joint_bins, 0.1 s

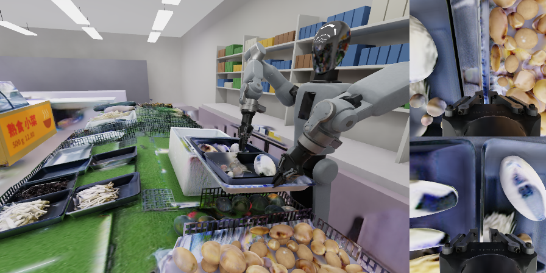R joints -109 -74 73 110 9 10 -28, 472 19 260, 32 33 -89, -5 94 33, 20. L joints 94 37 -35 -102 39 -39 0, 501 303 230, 30 -35 -89, 12 94 -33, 10. Camera 929 792 593, -31 -90 -29, -95 33 0

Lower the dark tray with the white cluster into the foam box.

125 127 128 128 127 126 129 47 128 128 128 128 128 128 128 0
